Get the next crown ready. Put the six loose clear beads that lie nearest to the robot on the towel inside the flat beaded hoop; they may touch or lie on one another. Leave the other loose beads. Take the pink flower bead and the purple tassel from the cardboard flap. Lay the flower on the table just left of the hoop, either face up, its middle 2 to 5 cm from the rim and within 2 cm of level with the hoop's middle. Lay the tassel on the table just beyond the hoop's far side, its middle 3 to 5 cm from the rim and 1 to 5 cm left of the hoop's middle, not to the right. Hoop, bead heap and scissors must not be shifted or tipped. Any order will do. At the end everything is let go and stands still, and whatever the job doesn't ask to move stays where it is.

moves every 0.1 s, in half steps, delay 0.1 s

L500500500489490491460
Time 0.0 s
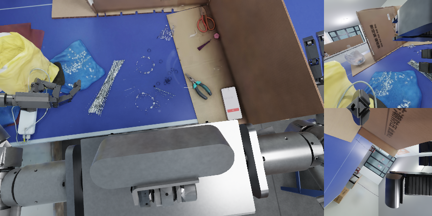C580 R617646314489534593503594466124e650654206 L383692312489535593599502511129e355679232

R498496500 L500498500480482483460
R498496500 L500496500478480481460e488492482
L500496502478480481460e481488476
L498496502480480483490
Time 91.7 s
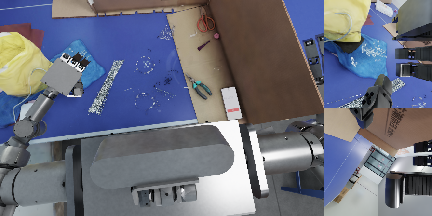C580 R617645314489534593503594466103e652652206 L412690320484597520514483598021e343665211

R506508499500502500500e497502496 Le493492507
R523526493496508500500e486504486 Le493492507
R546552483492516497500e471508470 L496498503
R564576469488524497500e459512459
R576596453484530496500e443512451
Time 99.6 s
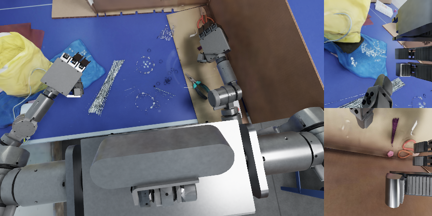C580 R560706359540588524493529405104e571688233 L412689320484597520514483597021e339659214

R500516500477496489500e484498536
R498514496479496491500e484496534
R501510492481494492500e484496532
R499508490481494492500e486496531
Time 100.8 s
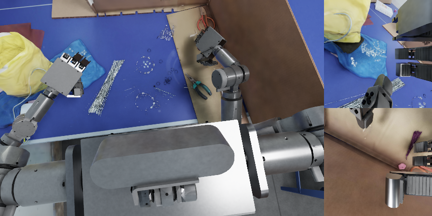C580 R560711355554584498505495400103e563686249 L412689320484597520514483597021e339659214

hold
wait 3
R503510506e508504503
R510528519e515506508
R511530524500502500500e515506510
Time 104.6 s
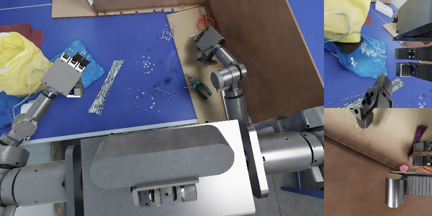C580 R562717359553585497504494400104e576691253 L412689320484597520514483597021e338658215

R500504500
R500504498
R500506498
R500500500
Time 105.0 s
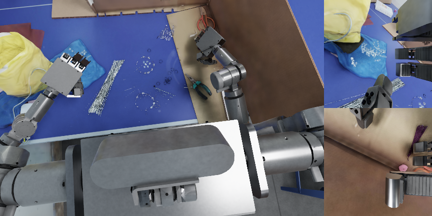C580 R562717359553585498504495400103e576691252 L412689320484597520514483597021e338658215

R500500500
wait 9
R500502500
R494502497
R488502497
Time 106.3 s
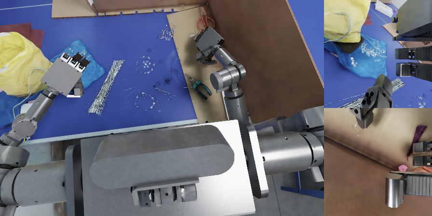C580 R562718359553585498504495400103e576691252 L412689320484597520514483597021e338658215

R481502494
R475500493
R475502493
R475502493500498498500e502502496
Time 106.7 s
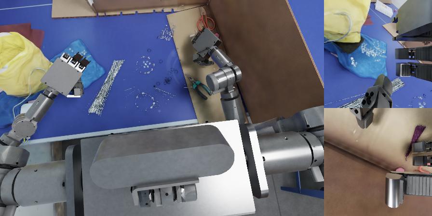C580 R557718358553585498504495400102e573691251 L412689320484597520514483597021e338658215

R475502493e506504497
R475502493
R475502493
R475500493
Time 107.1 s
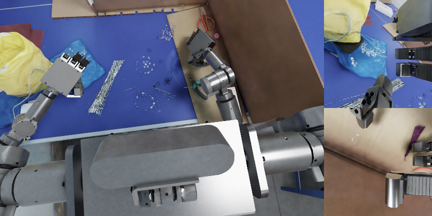C580 R552718356554584499505495400102e572690250 L412689320484597520514483597021e338658215

R475500493e506502501
R474502495500498500500e510504503
R478502495
R476500495
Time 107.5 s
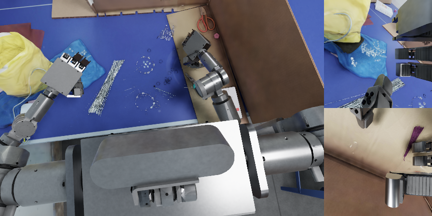C580 R546718355554584499506495400102e571690250 L412689320484597520514483597021e338658215

R474502495500498500500
R474502495
R474500495500498500500
R474500495
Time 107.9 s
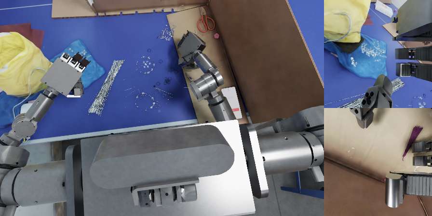C580 R541718354554584499507495400102e568689249 L412689320484597520514483597021e338658215

R476502495500498500500
R476500495500496500500e500500500
R474500497e498500502
R476500497
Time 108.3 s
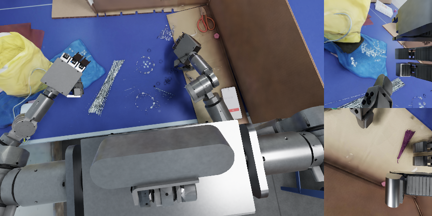C580 R536719352554584499508494401103e567688248 L412689320484597520514483597021e338658215

R476500495500498500500
R474500497502496500500
R476500497
R476500497500496500500
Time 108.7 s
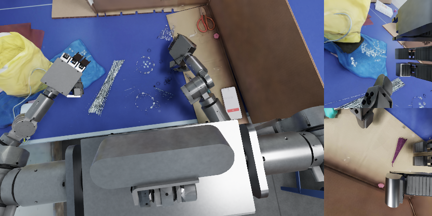C580 R531719351554584501510494401103e565687248 L412689320484597520514483597021e338658215

R474502497
R476502497
R478502499500496500500
R476504499500494500500
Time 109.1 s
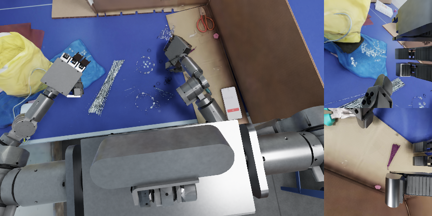C580 R525720351554584501512494401103e563686248 L412689320484597520514483597021e338658215

R478506499500494500500
R480504500
R480504500500496500500
R482504500500494500500
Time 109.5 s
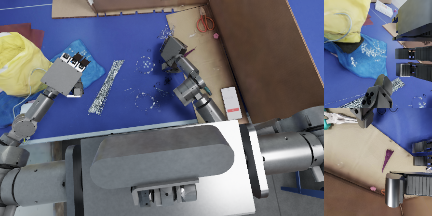C580 R520721351554584504516494401103e562686249 L412689320484597520514483597021e338658215

R484504500
R486502500500496500500
R486502500
R488502501500496500500
